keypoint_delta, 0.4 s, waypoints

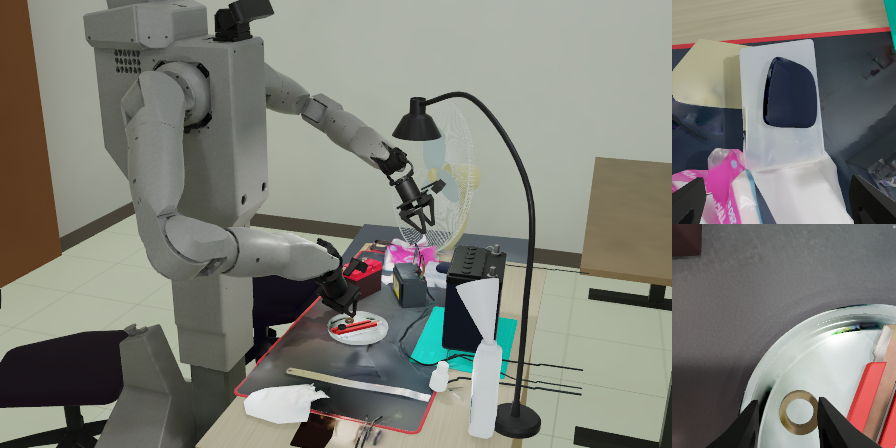R 30 867 1719, 31 87 39, 73 5 -68, 31. L 259 730 1985, 48 84 -25, -45 -1 -89, 75. Camera 896, 0 34 94, 100 0 0

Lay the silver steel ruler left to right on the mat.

R455464425555495483527493449 L498503500497499495501499503
